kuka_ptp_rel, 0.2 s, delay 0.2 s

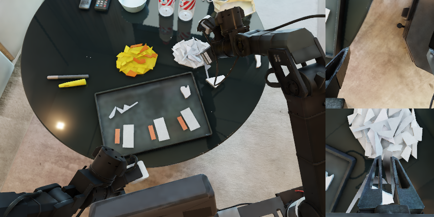R joints 5 135 -92 5 8 -18, 528 -254 88, 50 22 -84, 42 -91 1, 11. L joints -49 102 -29 -8 -2 29, 174 91 102, 7 -34 -94, -98 -20 0, 99. Camera 103 6 819, 34 -9 -94, -25 -97 0

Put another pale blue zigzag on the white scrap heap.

R: PTP_REL {A1 0.71, A2 5.89, A3 -12.64, A4 5.65, A5 -4.43, A6 6.82}
R: GRIP(0.0)
L: GRIP(99.5)
